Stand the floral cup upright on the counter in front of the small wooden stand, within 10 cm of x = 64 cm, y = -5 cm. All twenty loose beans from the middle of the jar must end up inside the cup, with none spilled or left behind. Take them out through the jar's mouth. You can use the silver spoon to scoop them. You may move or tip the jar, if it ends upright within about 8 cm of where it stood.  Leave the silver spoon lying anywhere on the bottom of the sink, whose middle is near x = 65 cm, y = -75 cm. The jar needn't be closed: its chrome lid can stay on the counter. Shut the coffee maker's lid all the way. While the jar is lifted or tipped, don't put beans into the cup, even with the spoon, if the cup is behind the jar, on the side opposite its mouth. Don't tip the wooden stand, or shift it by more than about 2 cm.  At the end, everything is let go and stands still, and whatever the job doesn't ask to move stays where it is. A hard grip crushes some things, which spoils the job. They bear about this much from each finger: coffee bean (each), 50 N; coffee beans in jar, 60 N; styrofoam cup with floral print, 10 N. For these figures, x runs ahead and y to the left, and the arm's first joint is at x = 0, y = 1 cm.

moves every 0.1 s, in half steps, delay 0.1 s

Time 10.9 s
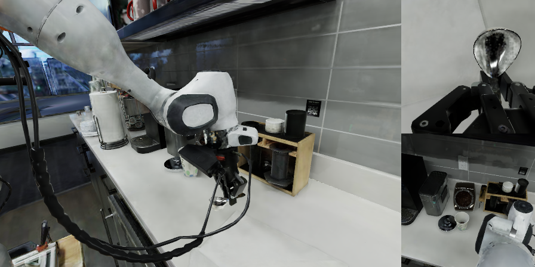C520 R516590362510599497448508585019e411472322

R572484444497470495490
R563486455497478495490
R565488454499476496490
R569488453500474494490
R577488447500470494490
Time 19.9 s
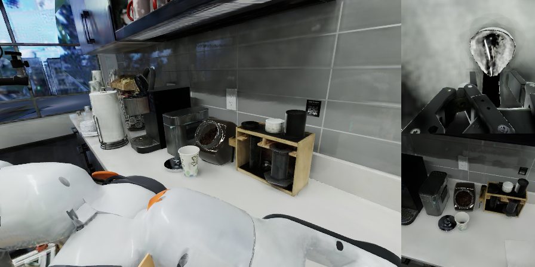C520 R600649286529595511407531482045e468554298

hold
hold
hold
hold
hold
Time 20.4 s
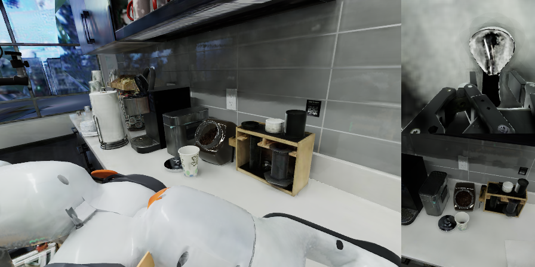C520 R600648286529595511407531482045e468552298

hold
R495464496
R487430494
R481390493
R475362493
R467346493
R460342495503500505500
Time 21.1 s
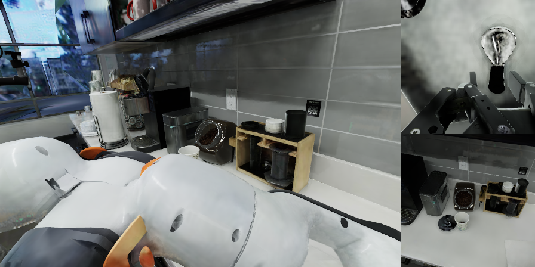C520 R601630284532594509407533482045e467537298

R449348504504502509500
R440354514505502512500
R428368534504510514540
R417382549502516515540
R411412564501520517540
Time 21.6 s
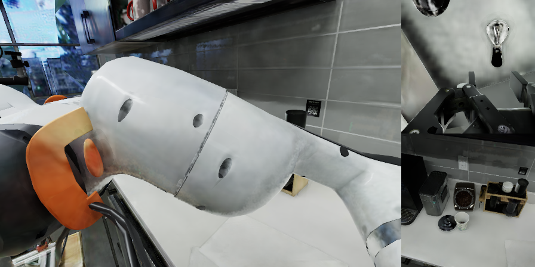C520 R596605285531594509407532485052e461517299

R409438572499522518530
R411454572497524518520
R429474551494518515511
R432478549492520512500
R433480552493522510500
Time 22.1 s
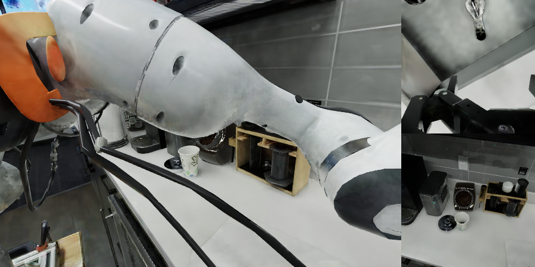C520 R584593298526596507403526498088e452500306

R431476561491524510500
R445478553491518508500
R446476558490518506500
R446478559491522504500
R440480566491524504500
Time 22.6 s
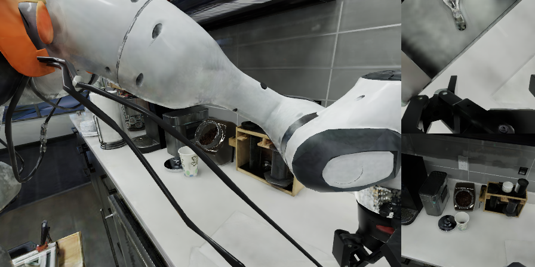C520 R573590308521598501403521510088e445492312

R453482555491518502500
R455480558490518499500
R454480560488520497500
R450480567489524495500
R459482557491518495500
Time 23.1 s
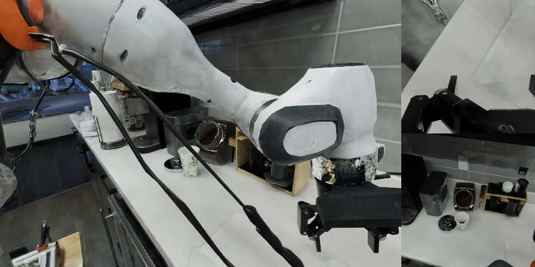C520 R562587321519598494405520524088e437486318

R458480559491518493500
R458476559490520491500
R454476566488522490500
R463478556490516491500
R462476562493516490500
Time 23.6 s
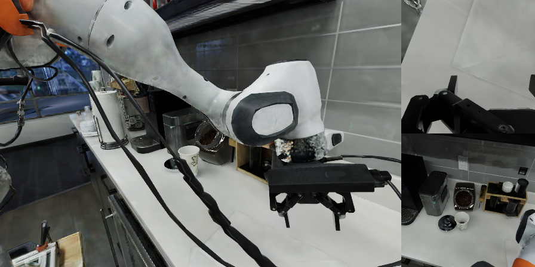C520 R553585333520597488409523536088e430481321

R460476561493518488500
R456474567492522485500
R465476557491516487500
R464474561494516486500
R464474561494518484500
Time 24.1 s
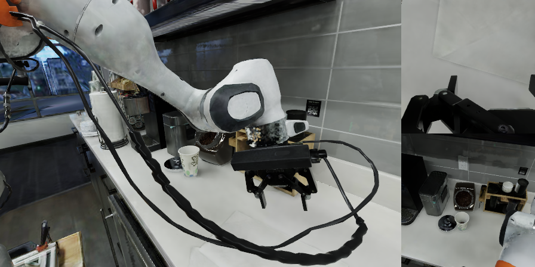C520 R544583344523596483415528545088e423477323

R459472565493520481500
R470476556494514484500
R463474558495514482500
R458474559495516480500
R450474565496518478500
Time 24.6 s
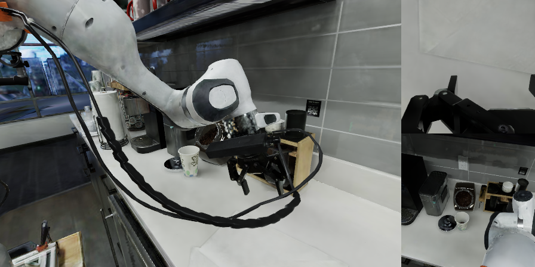C520 R535581354528594479423535554088e417475324

R459476555497514482500
R454474551499514481500
R451474548500516479500
R442474552499518475500
R452474545500512479500
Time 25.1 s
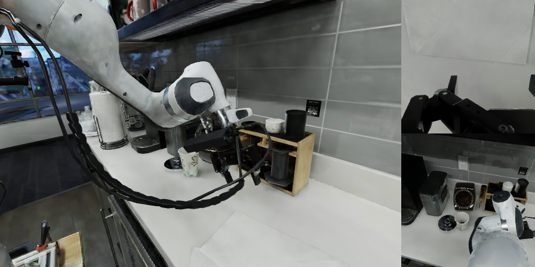C520 R525580364534591476433541562088e410472323

R448474545500512477500
R446472543503514476500
R439472547503516474500
R451474542502512478500
R448472544503512476500
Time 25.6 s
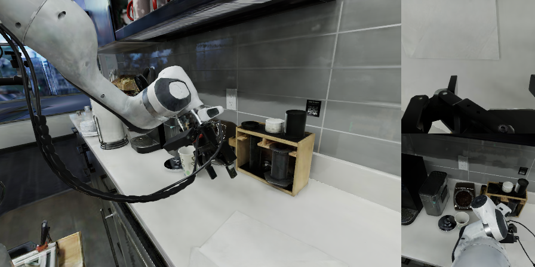C520 R510580374542587476446546570088e401470321

R448470544505512474500
R441470548506514471500
R453470541505510476500
R451468542507510475500
R448466544508512473500
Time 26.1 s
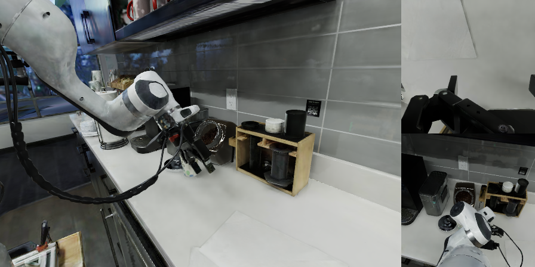C520 R499579381549584477455547576088e395469319

R442464550511512470500
R455466541507510475500
R453466543510510474500
R452464545512510472500
R444464553515510471500
